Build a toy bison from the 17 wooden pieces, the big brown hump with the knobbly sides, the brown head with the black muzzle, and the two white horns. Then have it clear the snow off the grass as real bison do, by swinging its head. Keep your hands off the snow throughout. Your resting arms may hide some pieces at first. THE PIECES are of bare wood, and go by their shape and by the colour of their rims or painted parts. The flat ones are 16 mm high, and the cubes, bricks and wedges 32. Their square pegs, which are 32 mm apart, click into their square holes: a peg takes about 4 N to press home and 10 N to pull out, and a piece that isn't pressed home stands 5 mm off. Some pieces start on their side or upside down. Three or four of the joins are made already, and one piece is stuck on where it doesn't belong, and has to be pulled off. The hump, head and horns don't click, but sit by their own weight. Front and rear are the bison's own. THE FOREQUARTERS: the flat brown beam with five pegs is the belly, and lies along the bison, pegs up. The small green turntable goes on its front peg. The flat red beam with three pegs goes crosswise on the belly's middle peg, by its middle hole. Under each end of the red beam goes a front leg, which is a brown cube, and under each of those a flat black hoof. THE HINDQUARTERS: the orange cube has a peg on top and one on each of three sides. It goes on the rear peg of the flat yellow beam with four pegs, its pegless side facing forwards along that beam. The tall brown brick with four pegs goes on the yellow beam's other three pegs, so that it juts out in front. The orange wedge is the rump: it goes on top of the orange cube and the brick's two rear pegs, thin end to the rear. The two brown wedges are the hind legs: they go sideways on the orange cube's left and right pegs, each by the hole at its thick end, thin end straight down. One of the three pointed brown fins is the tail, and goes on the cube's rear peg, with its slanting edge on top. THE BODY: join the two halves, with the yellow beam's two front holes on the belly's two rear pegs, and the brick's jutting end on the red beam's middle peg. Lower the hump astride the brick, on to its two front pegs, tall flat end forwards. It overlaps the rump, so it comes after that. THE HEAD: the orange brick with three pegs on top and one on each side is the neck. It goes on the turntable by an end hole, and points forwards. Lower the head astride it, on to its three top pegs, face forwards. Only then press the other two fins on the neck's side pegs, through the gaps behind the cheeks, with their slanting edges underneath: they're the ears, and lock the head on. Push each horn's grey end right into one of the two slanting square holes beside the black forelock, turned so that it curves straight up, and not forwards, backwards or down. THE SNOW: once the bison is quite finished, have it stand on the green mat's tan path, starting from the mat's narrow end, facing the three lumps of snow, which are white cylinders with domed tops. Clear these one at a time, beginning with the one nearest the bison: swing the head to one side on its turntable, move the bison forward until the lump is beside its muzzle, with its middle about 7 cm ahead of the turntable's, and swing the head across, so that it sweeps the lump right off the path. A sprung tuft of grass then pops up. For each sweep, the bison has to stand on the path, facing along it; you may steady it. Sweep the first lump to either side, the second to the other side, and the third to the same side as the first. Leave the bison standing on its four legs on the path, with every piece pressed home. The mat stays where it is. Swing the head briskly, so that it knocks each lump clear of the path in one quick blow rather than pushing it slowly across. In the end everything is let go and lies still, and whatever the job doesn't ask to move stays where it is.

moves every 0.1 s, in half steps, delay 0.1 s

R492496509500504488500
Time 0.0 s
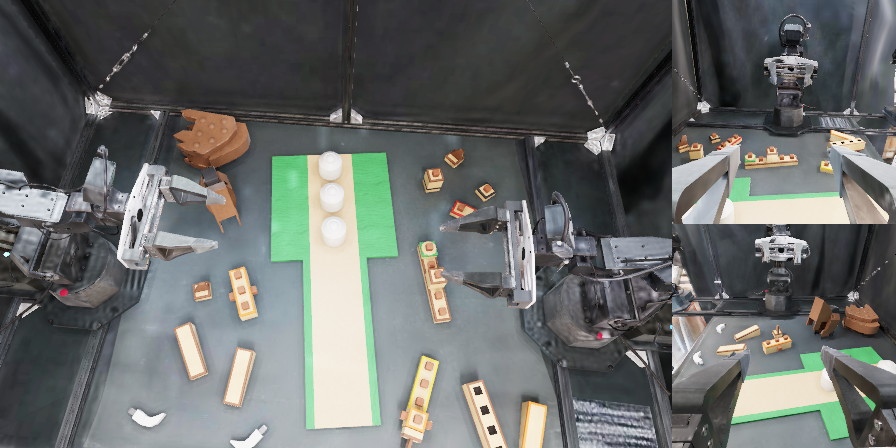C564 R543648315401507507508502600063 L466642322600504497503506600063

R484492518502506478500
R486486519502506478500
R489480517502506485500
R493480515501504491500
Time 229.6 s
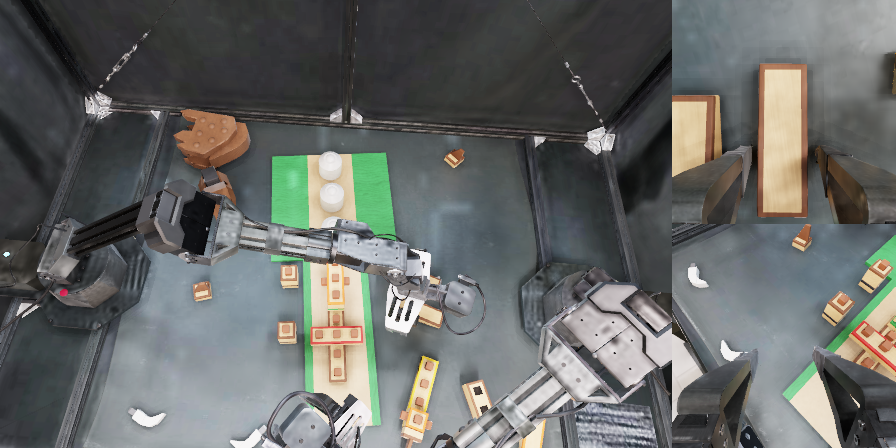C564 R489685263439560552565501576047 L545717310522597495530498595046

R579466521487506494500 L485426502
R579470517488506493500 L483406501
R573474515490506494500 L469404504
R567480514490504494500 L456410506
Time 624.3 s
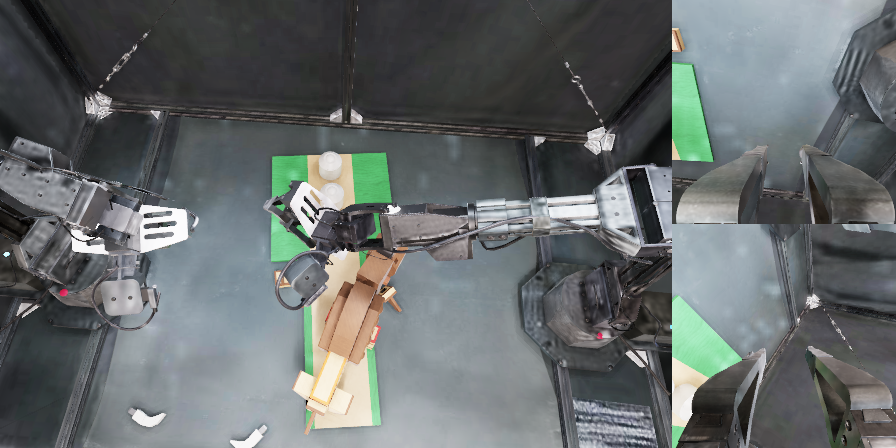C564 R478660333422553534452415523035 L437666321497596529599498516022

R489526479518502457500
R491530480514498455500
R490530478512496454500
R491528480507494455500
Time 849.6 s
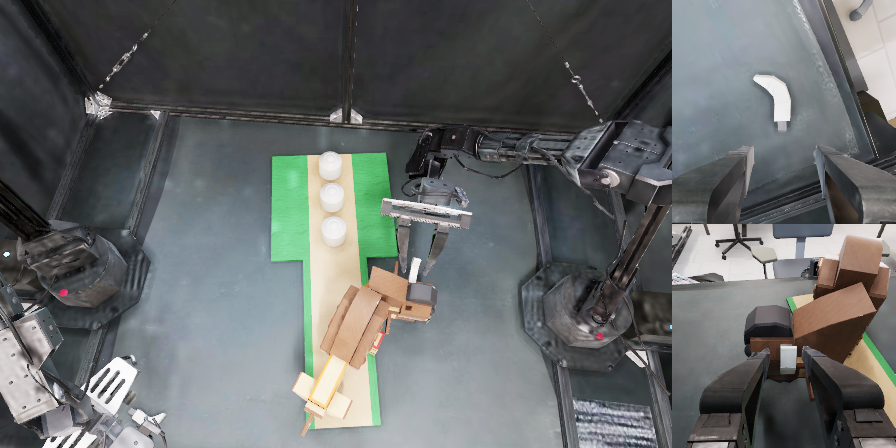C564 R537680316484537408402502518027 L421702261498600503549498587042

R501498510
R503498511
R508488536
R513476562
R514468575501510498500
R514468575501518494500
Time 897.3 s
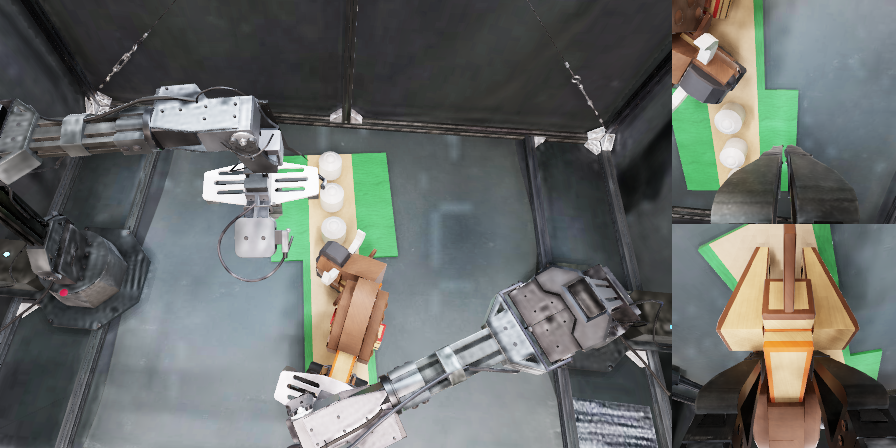C564 R506690275515591540406501533031 L482658327500600504600499509000

R502500501501478503490
R501500503502478504490
R500502504503478502490
R499502506503478502490
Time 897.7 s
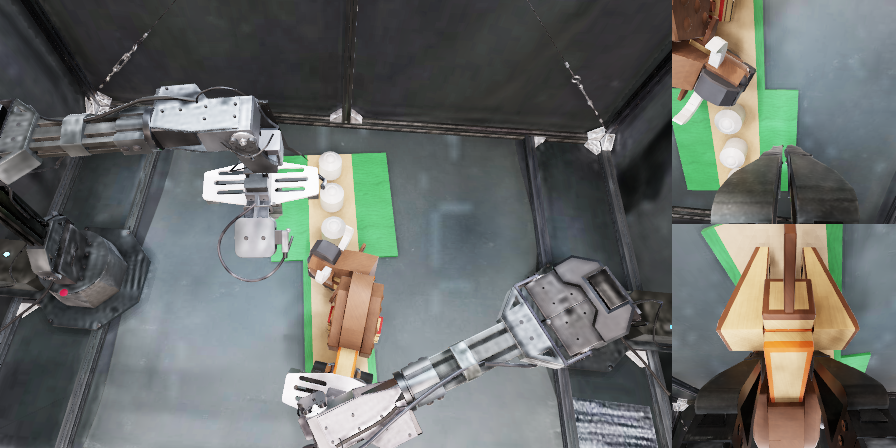C564 R507690277510591541403501522031 L482658327500600504600499509000

R497502508502478501490
R495500511501480503490
R494502513501482503490
R494502513503482502490
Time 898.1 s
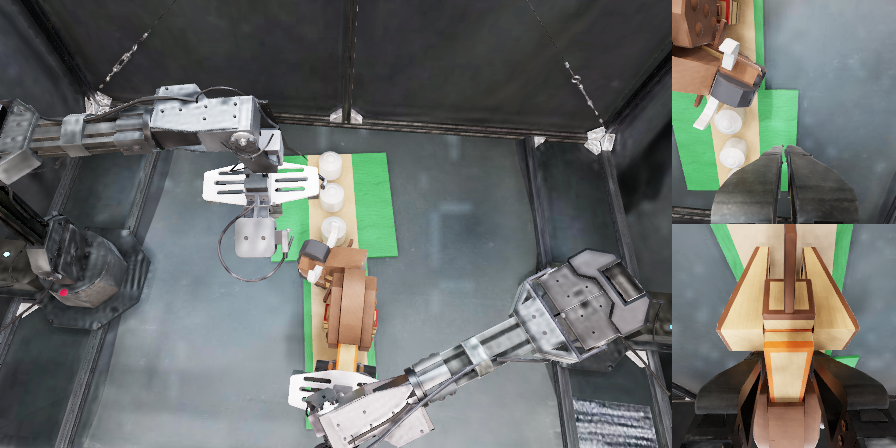C564 R508690278506591542401501511031 L482658327500600504600499509000

R493502515503484502490
R492502516503484502490
R493502519502486501490
R492502521501486503490
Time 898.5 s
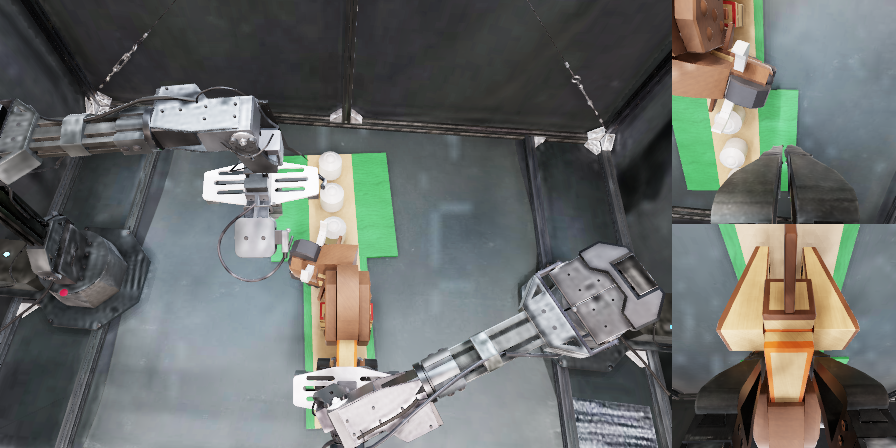C564 R508690279502591542400501502031 L482658327500600504600499509000

R491504522501490503490
R490502524503494502490
R488504528
R490504531
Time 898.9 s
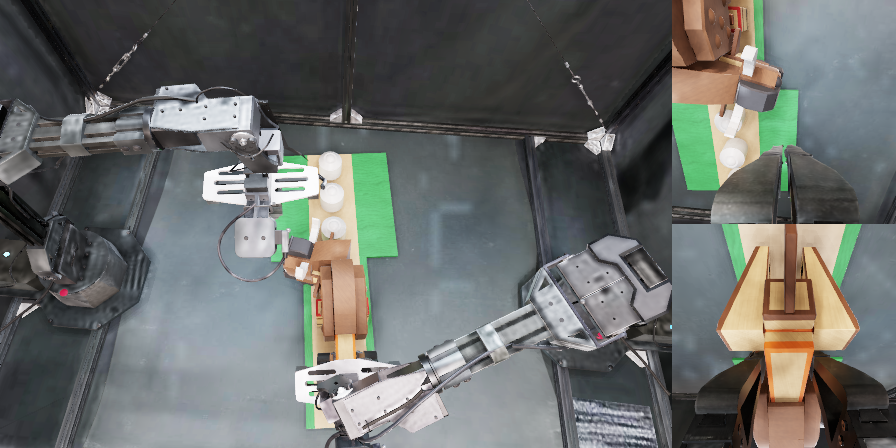C564 R508690282499591541400500496031 L482658327500600504600499509000

R490504534 L499516497496502495500
R491502537 L500530496490502489500
R491504537 L500538496488502485500
R493504538 L498536499487500483500
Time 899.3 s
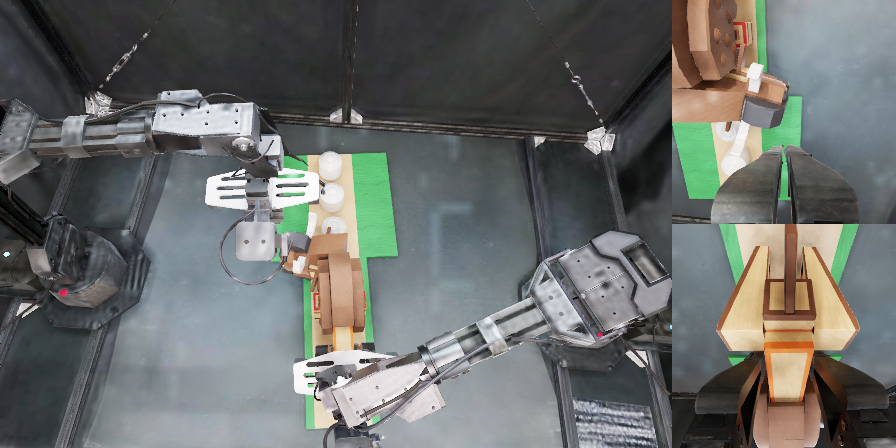C564 R507690285498591541400500495031 L483662326503600501600497508000

R494504536 L498534496486500484500
R495504535 L496526495488500485500
R495504530 L497522498490500489500
R494506525 L497510498495500492500
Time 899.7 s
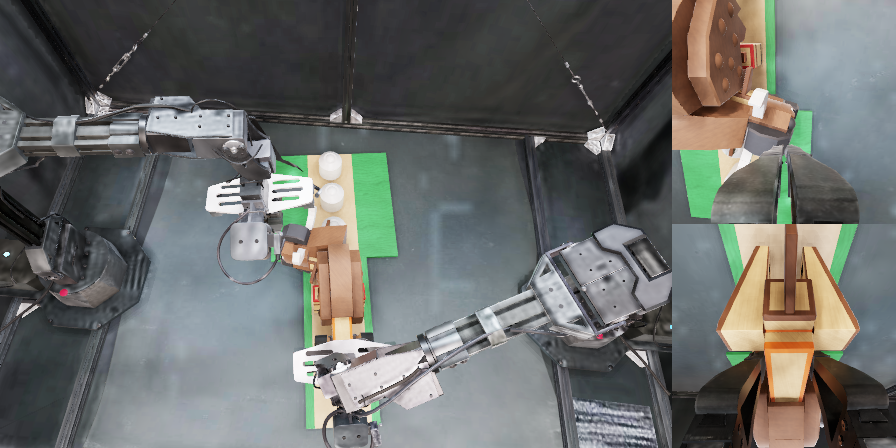C564 R507690288498591541400500496031 L483668325511599494599489508000

R495504523 L497510498494500494500
R495504523 L495510497494500494500
R495506523 L497512498495500492500
R494504525 L498512499495500492500
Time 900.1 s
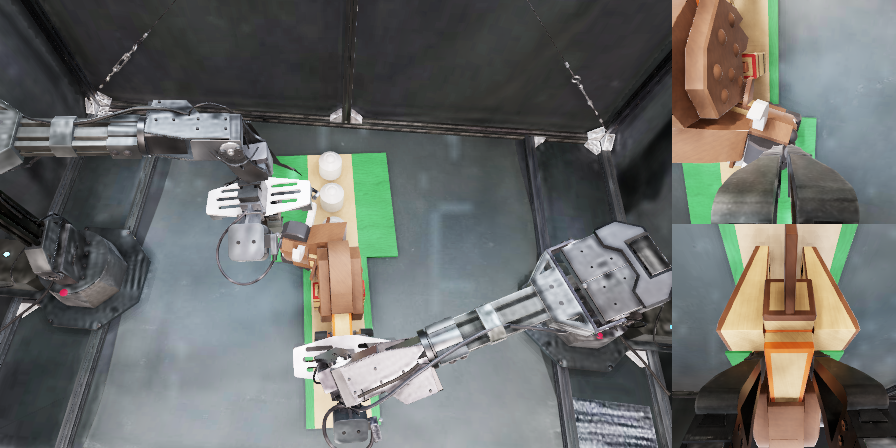C564 R507690290498591541400500496031 L483671325515598491599486508000

R494506525 L497512498494500491500
R496506521 L496506500494500494500
R496504518 L496502500
R497506517 L496498500
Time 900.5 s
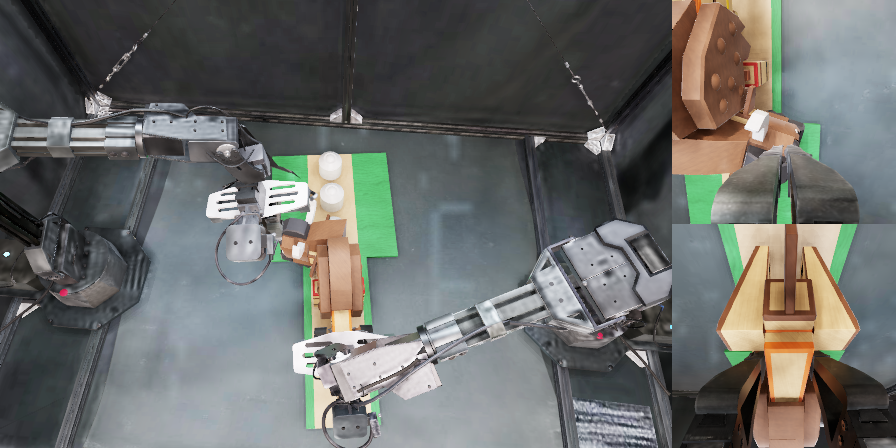C564 R506690291498591541400500496031 L483673324518598488598483508000

R495506516 L496496500
R495506516 L496494500
R495506516 L496496500
R495506516 L496496500
R495504516 L496496500
R496506514 L496496500
R496504514 L496496500
R497504512
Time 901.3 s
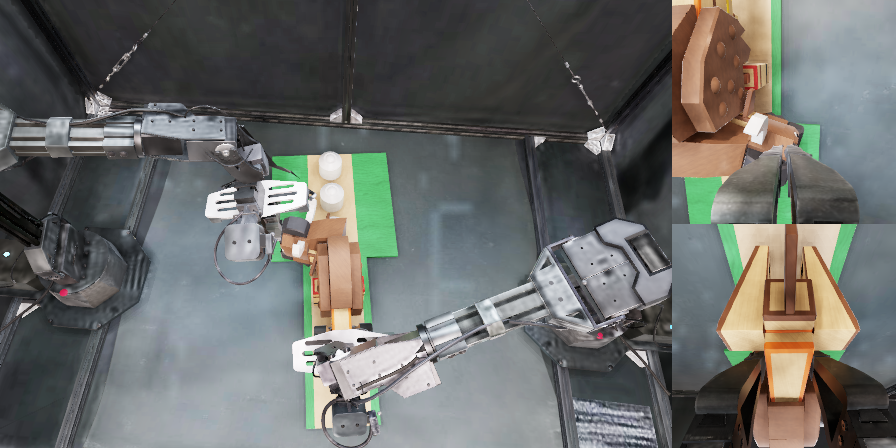C564 R506690292498591541400500496031 L483673324518598487598483508000

R497504505
R496504502
R498506503
R498506503
R498506503
R498506503
R498506503
R498504503
R496504502
R499504502
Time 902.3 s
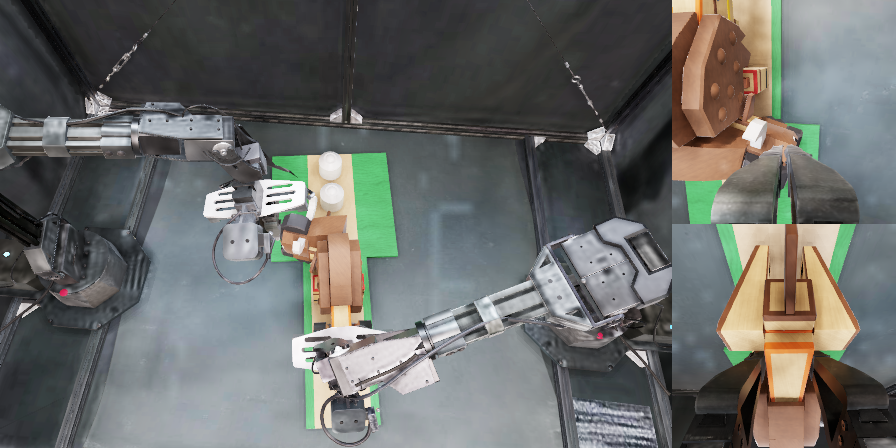C564 R506690293498591542400499497031 L482672324519597487598482508000

R498506499
R499504497
R499504497
R499504490
R501506484
R500506486
R501506487
R500506488
R499506487
R499506487
R501506487
R500506488
R500506488
R500506488
R500506488
R499506487
R500506488
R499506487
R499506487
R500506488
R500506488
R499506487
R499506487
R500506488
R499506487
R499506487
R500506488
R500506488
R499506487
R500506488
R499506487
R500506488
R500506488
R499506487
R500506488
R500506488
R500506488
R499506487
R500506488
R500506488
R500506488
R499506487
R500506488
R499506487
R500506486
R500506486
R500506486
R500506486
R500506486
R500506486
R500506486
